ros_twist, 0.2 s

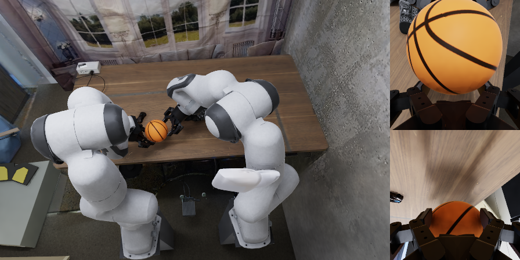R 430 113 103, -24 65 -72, -94 -35 -1, 72. L 400 199 81, 22 -64 -74, -94 -34 2, 72. Camera -200 2 1129, 51 -3 -86, -8 -100 -1

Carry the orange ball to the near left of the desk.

right_twist: {linear: {x: -0.002, y: 0.102, z: -0.004}, angular: {x: 0.01, y: -0.01, z: 0.09}}
right_gripper: {position: 0.072}
left_twist: {linear: {x: -0.013, y: 0.099, z: -0.001}, angular: {x: -0.02, y: 0.00, z: 0.08}}
left_gripper: {position: 0.072}
